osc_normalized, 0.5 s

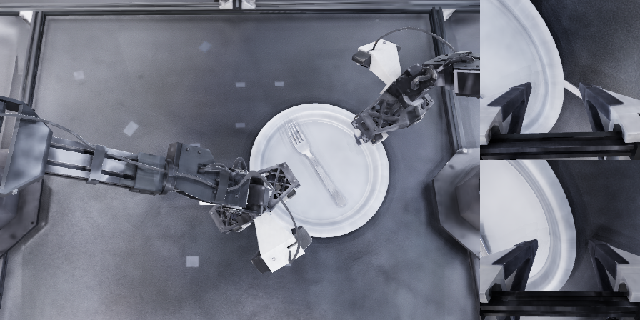R 131 -255 23, -13 22 -97, 48 -84 -26, 53. L -1 -48 28, 13 -23 -96, -49 83 -27, 51. Camera -155 -3 790, 29 0 -96, -1 -100 0

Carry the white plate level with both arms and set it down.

[-0.006, -0.005, -0.003, -0.004, 0.005, 0.003, -0.70, -0.001, 0.001, -0.004, 0.000, 0.000, 0.000, -0.72]
